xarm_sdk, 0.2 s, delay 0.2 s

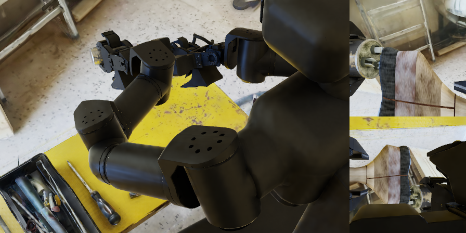R 558 -38 137, 77 43 -47, 59 -22 78, 45. L 643 95 169, 81 6 -59, -59 21 -78, 51. Camera -209 466 1168, 46 -34 -82, -59 -80 0
right.set_servo_cartesian([558.4, -38.2, 137.5, 121.3, -24.9, 104.8])
right.set_gripper_position(363)
left.set_servo_cartesian([642.6, 95.3, 169.4, -126.9, 11.6, -94.4])
left.set_gripper_position(415)

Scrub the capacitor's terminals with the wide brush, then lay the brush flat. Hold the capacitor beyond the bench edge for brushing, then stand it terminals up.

right.set_servo_cartesian([569.8, -42.7, 154.5, 121.5, -25.2, 105.1])
right.set_gripper_position(0)
left.set_servo_cartesian([642.6, 94.9, 169.7, -126.7, 11.5, -94.4])
left.set_gripper_position(77)
